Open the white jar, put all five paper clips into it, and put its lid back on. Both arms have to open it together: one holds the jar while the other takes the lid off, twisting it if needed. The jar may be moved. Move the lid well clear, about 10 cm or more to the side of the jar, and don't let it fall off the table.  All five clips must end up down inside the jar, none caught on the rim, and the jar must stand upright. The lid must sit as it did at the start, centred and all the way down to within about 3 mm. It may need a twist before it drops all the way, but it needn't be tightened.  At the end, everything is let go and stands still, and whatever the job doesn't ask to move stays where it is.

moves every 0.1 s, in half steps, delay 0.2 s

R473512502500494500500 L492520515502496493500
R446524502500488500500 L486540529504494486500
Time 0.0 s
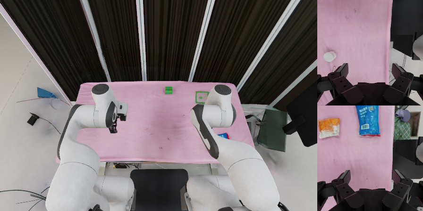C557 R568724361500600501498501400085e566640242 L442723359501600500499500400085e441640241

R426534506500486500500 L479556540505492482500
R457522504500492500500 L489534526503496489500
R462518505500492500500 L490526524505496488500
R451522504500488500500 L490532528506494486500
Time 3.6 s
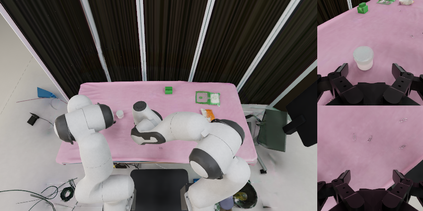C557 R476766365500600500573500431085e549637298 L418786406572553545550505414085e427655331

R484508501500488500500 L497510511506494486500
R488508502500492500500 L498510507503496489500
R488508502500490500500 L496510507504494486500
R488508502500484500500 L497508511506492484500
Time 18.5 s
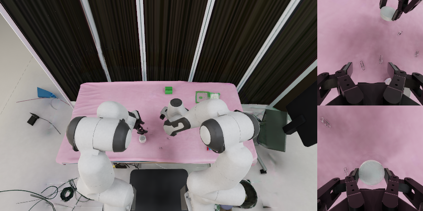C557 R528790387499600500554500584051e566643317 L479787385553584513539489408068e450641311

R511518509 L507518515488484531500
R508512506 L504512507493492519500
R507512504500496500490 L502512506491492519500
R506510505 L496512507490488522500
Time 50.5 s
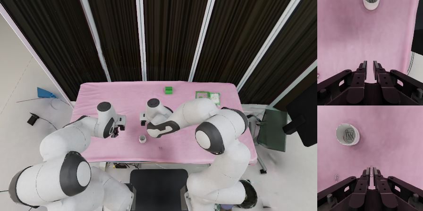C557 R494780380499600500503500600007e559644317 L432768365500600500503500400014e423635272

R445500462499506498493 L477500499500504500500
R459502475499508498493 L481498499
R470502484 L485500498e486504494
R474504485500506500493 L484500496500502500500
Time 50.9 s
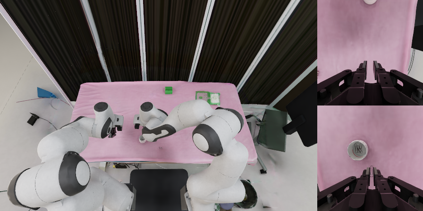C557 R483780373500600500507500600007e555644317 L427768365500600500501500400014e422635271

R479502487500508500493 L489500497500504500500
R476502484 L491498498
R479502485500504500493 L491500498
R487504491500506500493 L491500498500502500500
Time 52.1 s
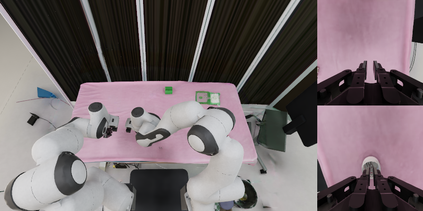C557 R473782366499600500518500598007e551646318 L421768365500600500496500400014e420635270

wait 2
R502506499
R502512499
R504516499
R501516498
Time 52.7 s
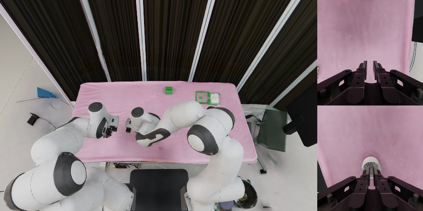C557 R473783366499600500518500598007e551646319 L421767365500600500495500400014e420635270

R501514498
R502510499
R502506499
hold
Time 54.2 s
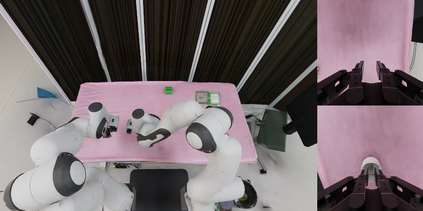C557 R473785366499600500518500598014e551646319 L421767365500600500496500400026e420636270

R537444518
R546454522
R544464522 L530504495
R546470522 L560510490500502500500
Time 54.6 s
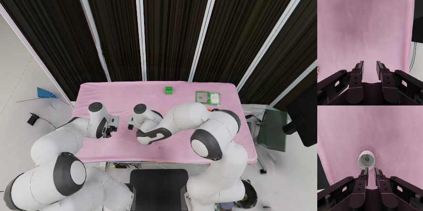C557 R480774370499600501519500598014e554641311 L421768365500600500496500400026e420635270

R552474526 L580512488
R532484515 L544506493
R529490514 L536504493500502500500
R539494519 L550508491
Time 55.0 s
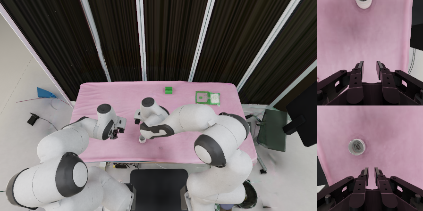C557 R489768376499600500519500598014e556638306 L434769363500600500494500400026e421635272

R563490535 L578512489499504498500
R538494522 L546508494
R529498514 L536506495
R537498520 L550506491
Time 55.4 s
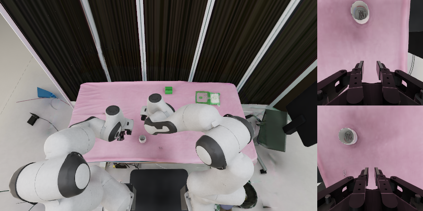C557 R498767381499600500519500598014e558638304 L445771361500600499492499400026e423635274

R563496535 L578510487500504500500
R538498522 L548510494
R530498516 L537508497
R535498521 L548506494
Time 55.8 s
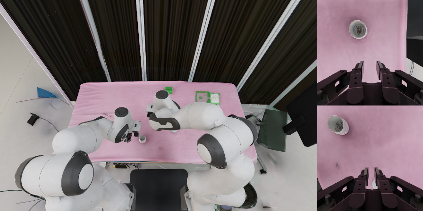C557 R508767386499600500519500598014e560637304 L456773360500600499490499400026e426634277

R563498535 L576510488502504499500
R538498522 L548510494
R526500517 L539508497
R534498521 L548506494
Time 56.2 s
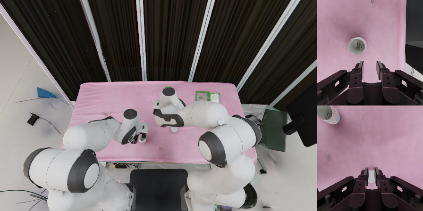C557 R517767391500600500519500598014e562638305 L467775358500600500489500401026e430633281

R559500536 L574512488500502500500
R539500524 L546510494
R527502519 L539510499500502500500
R535498521 L548510494
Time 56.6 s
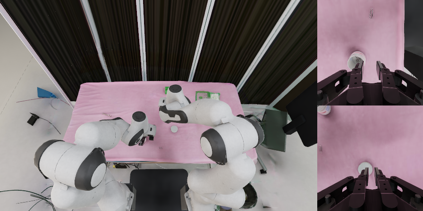C557 R525767397499600500519500598014e564638306 L478777356499600500488500401026e436633285

R554498532 L569516487500504500500
R556502533 L569524492
R547502530 L560526497500502500500
R534500523 L543522496
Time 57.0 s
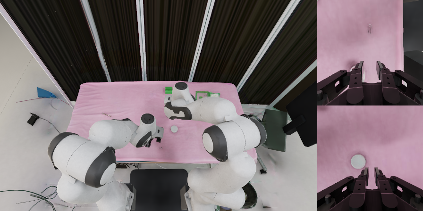C557 R534767402499600500519500598014e567639308 L490779354499600500486500401026e444634289

R534498521 L540526494499504498500
R531500520 L535528498
R528500517 L527524498
R524502516 L523522499500504500500
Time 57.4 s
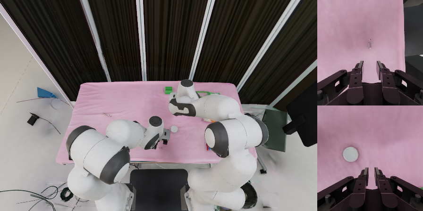C557 R542767406499600500519500598014e569640311 L498785353500600499484499401026e454635293

R517500514 L517516501
R519500513 L516518499
R517500509 L515518500502502499500
R512502507 L513512500502504499500
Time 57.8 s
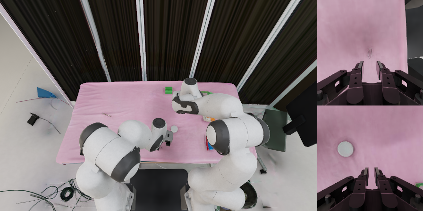C557 R547767409499600500519500598014e571641312 L503790352500600499482499402026e462637295

R511500507 L509510502
R509500508 L506508500
R511500507 L509508502500502500500
R511500507 L506510500
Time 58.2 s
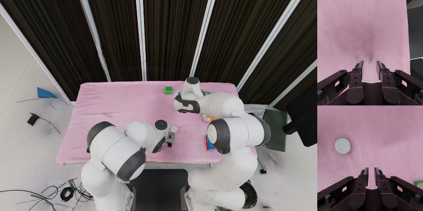C557 R549767410499600500519500598014e572641313 L505792352500600500481500402026e466639296

R511500507 L509510502500504500500
R506500505 L504506501
hold
L499498502
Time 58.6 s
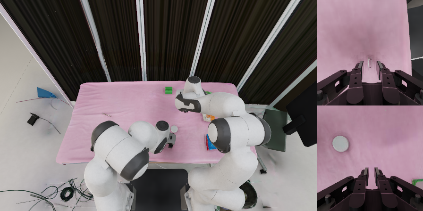C557 R551767412499600500519500598014e573641313 L506794352500600499479499402026e468640297

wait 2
L500504500
L500512500
L500514500
L500514500
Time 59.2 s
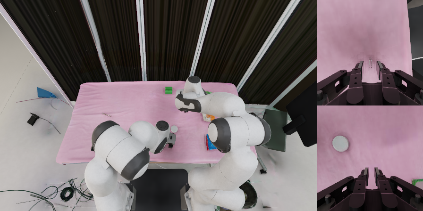C557 R551767412499600500518500598014e573642313 L506794352500600499479499402026e469640298

L502508501
L501508502
L499508502
L500508500
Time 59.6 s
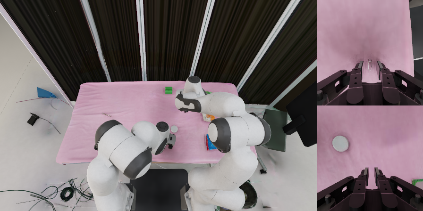C557 R551767412499600500518500598014e573642314 L506797352500600499479499402026e470641299

L500506500
L501504502
hold
hold
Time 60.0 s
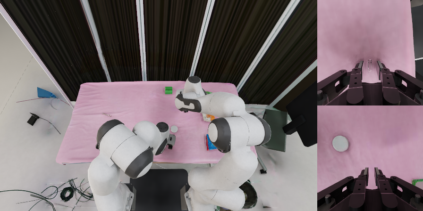C557 R551767412499600500518500598014e573642314 L506797352500600499479499402026e471642299

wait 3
R487514485499504498540 L500500500500502500474
R476528468499506498540 L500500500500502500474
R466538458500508500540 L499500498500500500477
R470534463502508501540 L499500496500500500487
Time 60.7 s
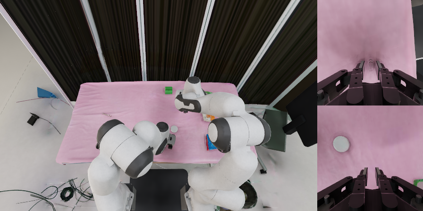C557 R548770409500600499520501598025e572642314 L506797352500600500478500402013e471642299

R478528469502508499538 L499500496500500500493
R476526468501508498529 L499500496500500500493
R476526470500508500520 L499488496500500500493
R479524473502510499511 L499476496
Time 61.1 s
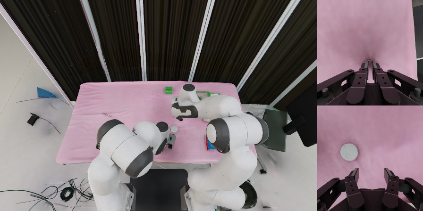C557 R542777401500600499526501597060e571642314 L506797353500600500478500402007e470641299

R487520479502508499500 L485452505
R486518481502506499500 L469436514
R488514487 L459434517
R490514488500506500500 L455446516
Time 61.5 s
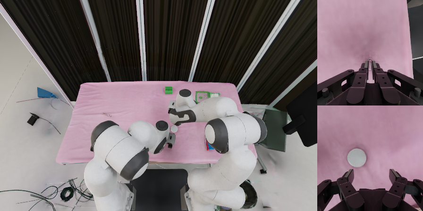C557 R538781396500600499531501595072e570642314 L503790354500600500478500402007e464639296

R490514486500508500500 L449456519
R490512488 L449466519
R492512488502506499500 L448472522
R492514488502508499500 L444482523
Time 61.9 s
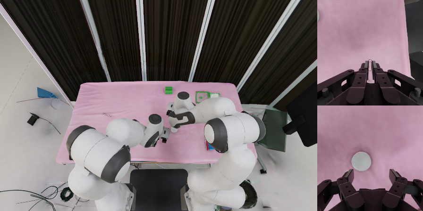C557 R536783393500600499534501594072e569642315 L493781358500600500478500402007e450635292

R493510492 L457492517
R493510492500506500500 L460496514
R496508493500508500500 L466500512
R496508493 L467500516
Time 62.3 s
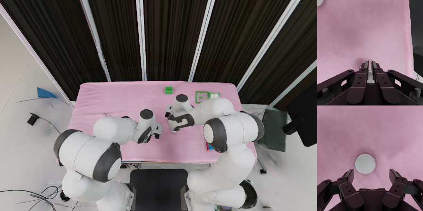C557 R535785391500600499539501592072e569642316 L485779361500600500478500402007e445634291

R494508493502504499500 L473500514
R496508495502506499500 L482502510
R496508493500506500500 L478504511
R496506495500506500500 L480506510
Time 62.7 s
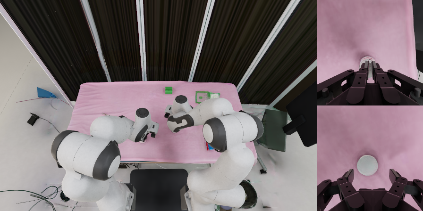C557 R534787390500600499542501591072e568643316 L479779364500600500478500402007e444634291

R497504497 L487506506
R497506497500504500500 L489508505
R499506498 L491504505
R499506498502506499500 L493506504
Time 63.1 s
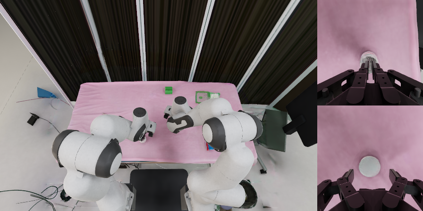C557 R533788389500600499545501589072e568643317 L475781365500600500478500402007e445634293

R497506497502508499500 L493508504
R494506495 L493510504
R499504498 L497506503
hold
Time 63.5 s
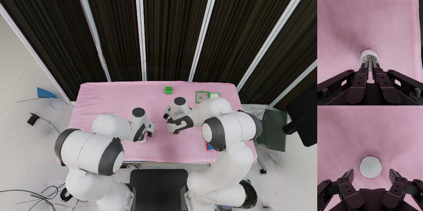C557 R532789388500600499548501588072e568643317 L474783366500600500478500402007e446635294

hold
hold
hold
hold
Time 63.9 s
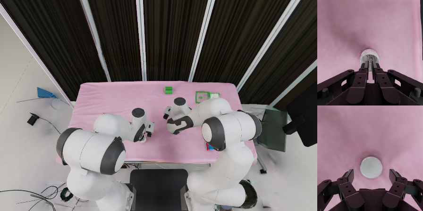C557 R532789388500600499548501588072e568643317 L474783366500600500478500402007e447635294

hold
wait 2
R500510500 L500504500
R499518498 L500510500
R498522499 L498514501
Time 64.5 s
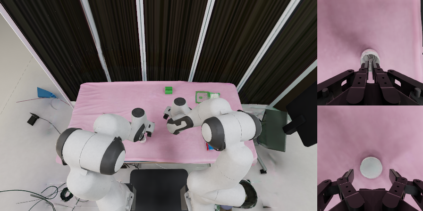C557 R532790388500600499548500588072e568644318 L474783366500600500478500402007e447635295

R499518502 L499514502
R501514504 L501510502
R501514502 L501510502
R501514502 L501510502
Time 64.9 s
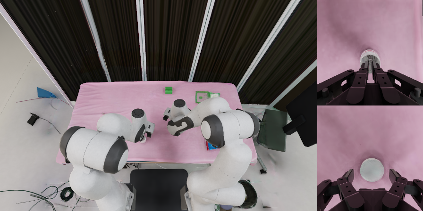C557 R532794388500600499548501588072e568646321 L474785366501600500478500402007e449635296

R499512502 L501510502
R499506502 L501506502
hold
hold
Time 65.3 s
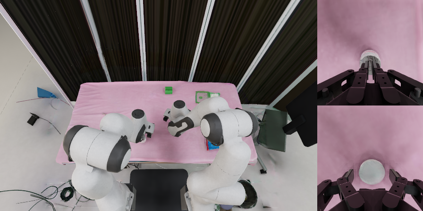C557 R532796388500600499548501588072e568647323 L474786366501600500478500402007e451636297

hold
hold
hold
hold
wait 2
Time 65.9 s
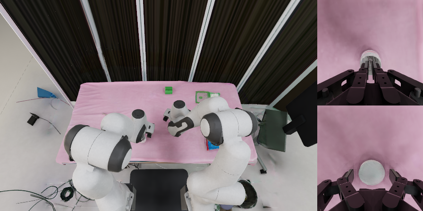C557 R532796388500600499548501588072e568647323 L473786366500600500478500402007e451636297

R500500500501502502460 L500500500500500500514
R500500500501502502460 L500498500500500500507
R500500500500500500460 L500498500500500500507
R499500498500500500460
R500500500500500500460 L499478498
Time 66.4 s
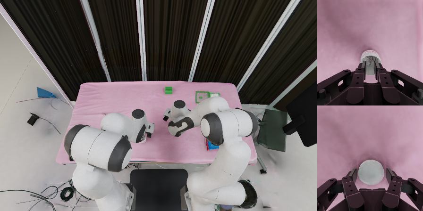C557 R532796388500600500549501587051e568647323 L474786366500600500478500402014e450636296

R500502500500500500460 L499456498
R500490500500500500460 L479440498
R500478500 L455444497
R500474500 L455460495
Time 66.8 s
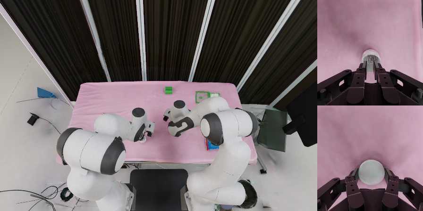C557 R532796388500600500549501587051e568646322 L473779367500600500478500403014e443634292

R486462488 L458470494
R468452478500502500490 L457476494
R460440472 L446476495
R475460480 L465482496
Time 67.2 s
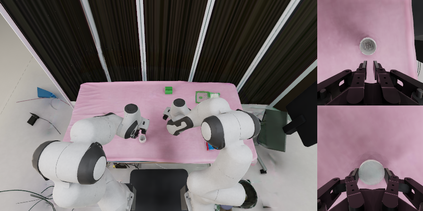C557 R529788387500600500549500587051e566643317 L463772366500600500478500402014e431634284

R470478478499502502490 L467490495
R458486471 L459496496
R440476462500502500490 L443492496
R461480474 L463490495
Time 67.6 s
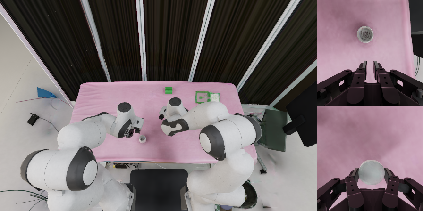C557 R522782382499600500550501587051e562639308 L454769366500600500478500402014e426634279

R464492477500504500490 L471496494
R456500473 L468500497
R435498459 L449498499
R456496472 L466496498
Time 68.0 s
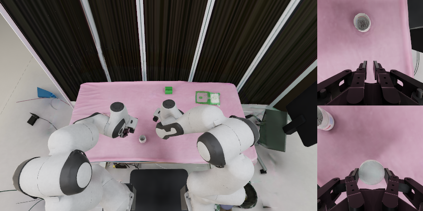C557 R512779376499600500552500586051e559637304 L446768366500600500478500402014e423635275

R466498477500504500490 L474496495
R459502475 L470500497
R442502465498502501490 L460500498
R442500467500504500490 L460498498
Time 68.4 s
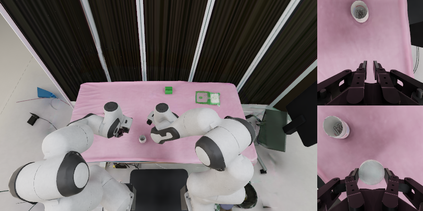C557 R503779370499600500553500585051e556637303 L439768366500600500478500402014e421635273

R457502475 L468500497
R468504483 L476500497
R470502484500504500490 L479500498
R476502489 L480498498
